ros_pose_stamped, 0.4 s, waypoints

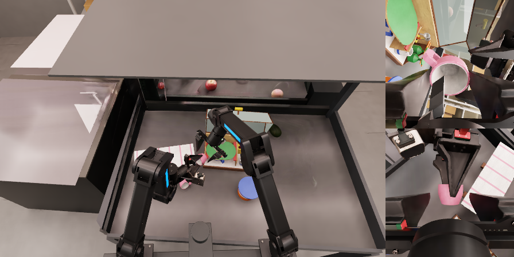R 396 -12 312, -29 45 -84, 76 64 8, 71. L 386 4 287, 63 -75 -21, 26 -5 96, 50. Camera -84 30 1219, 57 0 -82, -3 -100 -2
right_pose: {position: {x: 0.3960, y: -0.0122, z: 0.3124}, orientation: {x: -0.394, y: -0.876, z: -0.151, w: 0.235}}
right_gripper: {position: 0.0711}
left_pose: {position: {x: 0.3861, y: 0.0039, z: 0.2868}, orientation: {x: 0.704, y: 0.327, z: 0.166, w: 0.608}}
left_gripper: {position: 0.0495}

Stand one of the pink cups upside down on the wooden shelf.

right_pose: {position: {x: 0.3883, y: -0.0003, z: 0.2880}, orientation: {x: -0.384, y: -0.880, z: -0.151, w: 0.237}}
right_gripper: {position: 0.0716}
left_pose: {position: {x: 0.3860, y: 0.0041, z: 0.2868}, orientation: {x: 0.704, y: 0.327, z: 0.166, w: 0.608}}
left_gripper: {position: 0.0371}
